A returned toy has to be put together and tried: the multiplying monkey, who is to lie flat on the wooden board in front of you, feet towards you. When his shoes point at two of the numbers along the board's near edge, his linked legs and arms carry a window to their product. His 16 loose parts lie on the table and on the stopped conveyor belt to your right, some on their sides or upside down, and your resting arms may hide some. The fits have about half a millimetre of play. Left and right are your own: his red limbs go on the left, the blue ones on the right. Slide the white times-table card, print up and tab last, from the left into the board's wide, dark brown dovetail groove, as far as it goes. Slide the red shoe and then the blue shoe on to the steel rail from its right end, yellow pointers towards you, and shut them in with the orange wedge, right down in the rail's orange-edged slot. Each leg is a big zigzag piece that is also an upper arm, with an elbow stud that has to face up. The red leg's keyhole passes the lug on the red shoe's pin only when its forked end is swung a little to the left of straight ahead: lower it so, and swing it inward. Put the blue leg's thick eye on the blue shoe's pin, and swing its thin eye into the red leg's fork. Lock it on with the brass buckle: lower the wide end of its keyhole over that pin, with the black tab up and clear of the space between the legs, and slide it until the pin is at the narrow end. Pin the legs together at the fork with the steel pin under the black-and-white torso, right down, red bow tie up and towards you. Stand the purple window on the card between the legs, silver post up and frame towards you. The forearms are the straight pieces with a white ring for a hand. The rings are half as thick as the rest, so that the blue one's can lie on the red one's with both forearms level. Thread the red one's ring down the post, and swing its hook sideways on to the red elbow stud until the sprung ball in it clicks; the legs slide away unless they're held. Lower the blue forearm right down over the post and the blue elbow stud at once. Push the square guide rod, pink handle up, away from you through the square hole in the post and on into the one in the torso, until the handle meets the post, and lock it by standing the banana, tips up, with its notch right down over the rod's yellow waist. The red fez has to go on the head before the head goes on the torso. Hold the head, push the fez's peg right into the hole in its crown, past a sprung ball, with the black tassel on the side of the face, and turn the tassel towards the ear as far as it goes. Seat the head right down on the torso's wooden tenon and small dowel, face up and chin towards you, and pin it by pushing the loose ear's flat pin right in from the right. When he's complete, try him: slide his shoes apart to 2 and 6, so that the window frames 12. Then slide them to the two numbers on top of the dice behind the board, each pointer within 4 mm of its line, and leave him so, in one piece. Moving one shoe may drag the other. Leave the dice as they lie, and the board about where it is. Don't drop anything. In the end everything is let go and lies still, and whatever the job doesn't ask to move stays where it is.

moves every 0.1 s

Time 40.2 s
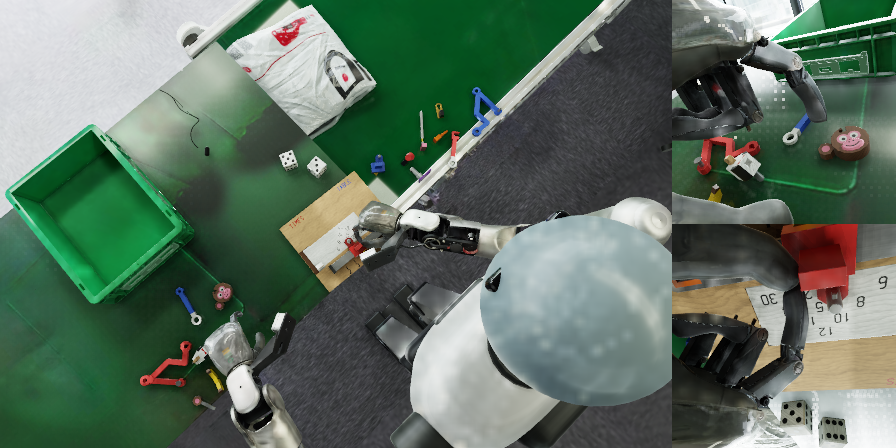C580 R512798289460586470421484560000e612757281 L445772236501597524566517427055e491743150

R493499496
R493499496
R494500496
R493499495e496499507
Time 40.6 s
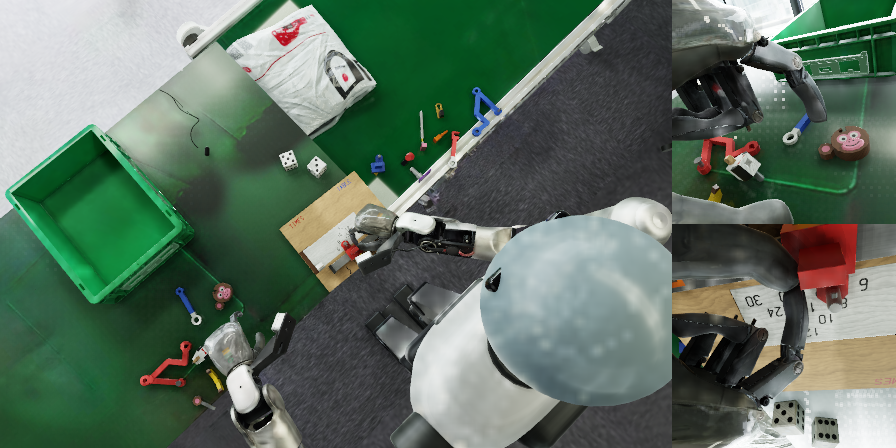C580 R510798287459586469421484560000e610756280 L445772236501597524566517427055e491743150

R494499496e496499509
R495500500
R495500498
R495499497
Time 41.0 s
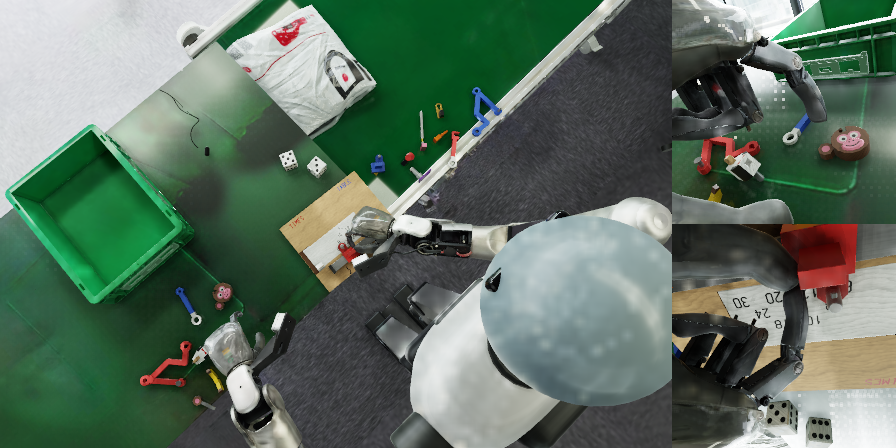C580 R508798286459586469421484560000e608756282 L445772236501597524566517427055e491743150

R497499498
Re500500506
Re500500506
R500500503
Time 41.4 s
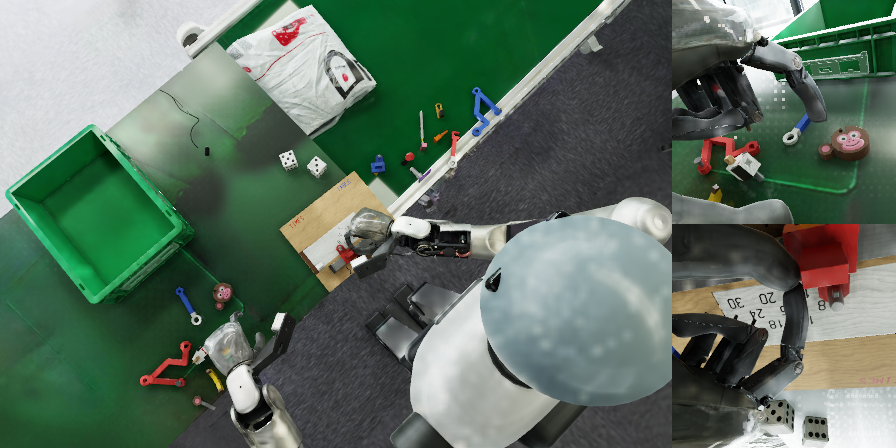C580 R507797285459586469421484559000e608756283 L445772236501597524566517427055e491743150

hold
hold
hold
R505486504
R509472508
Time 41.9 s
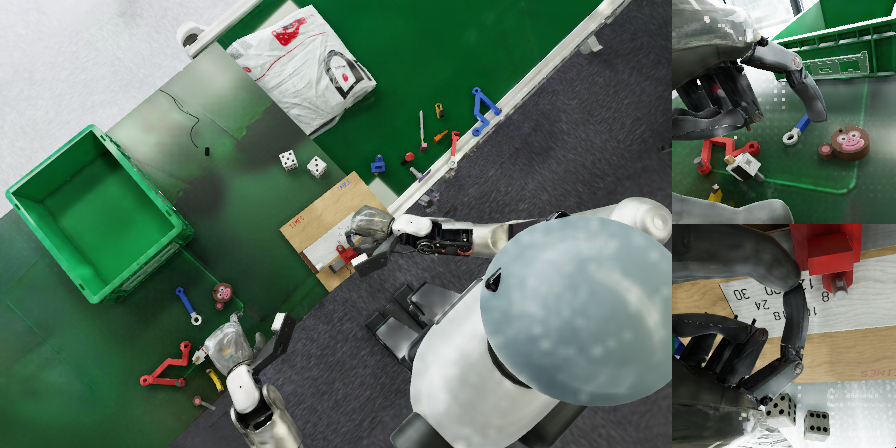C580 R508793287459586469421484559000e610756284 L445772236501597524566517427055e491743150

R513469524501505497500
R515472537502509494500
R513485539503510495500
R511497535503509496500
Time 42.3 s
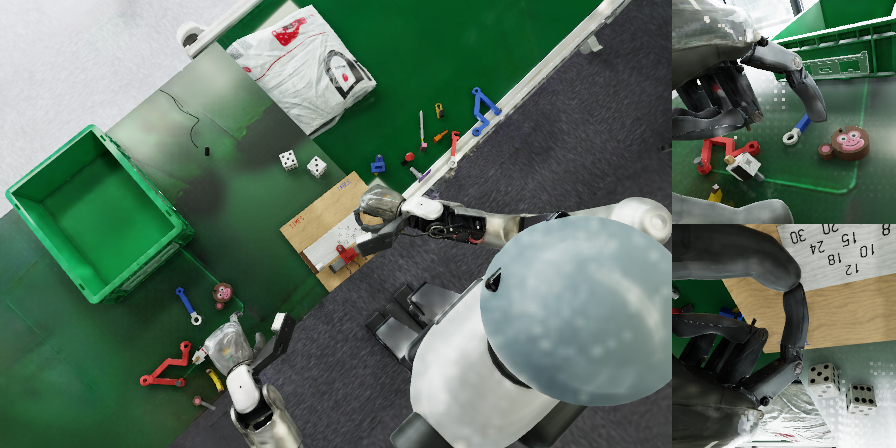C580 R513785300462590476428487568000e614757287 L445772236501597524566517427055e491743150

R512502534502508495500
R507500521501505497500
R506502522502505497514e498500497
R508504529502507495510e496500496
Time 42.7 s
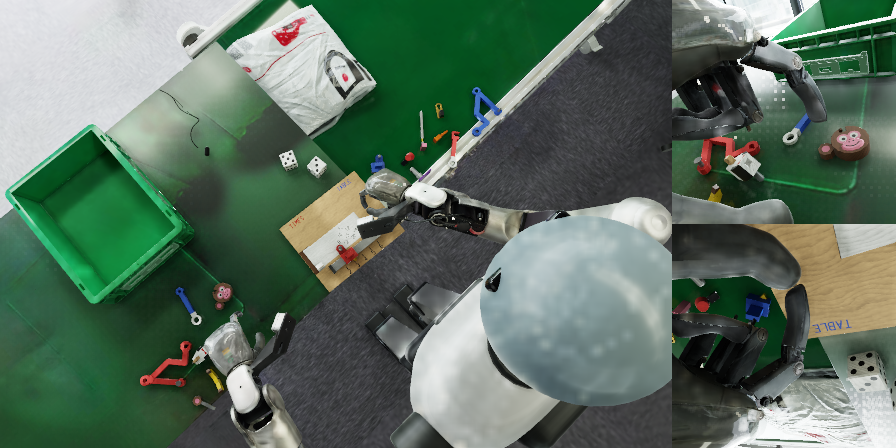C580 R517786312466592483433489574004e614757288 L445772236501597524566517427055e491743150

R510505531501509495505
R506502518501505497500
R506503520501505497513
R508507529502507496513
